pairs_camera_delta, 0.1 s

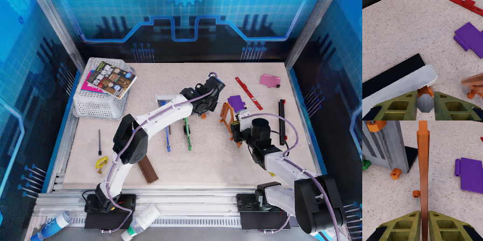R 233 14 972, -33 -45 83, 92 -34 18, 6. L 114 -99 963, 23 -20 95, 90 42 -13, 14. Camera 970, -1 -49 -87

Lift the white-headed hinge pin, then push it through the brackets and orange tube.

R: position x=+0 y=+0 z=+0 grip=-6 | L: position x=+0 y=-30 z=-44 rotation rx=+3.9 ry=+3.3 rz=-2.2 grip=-3
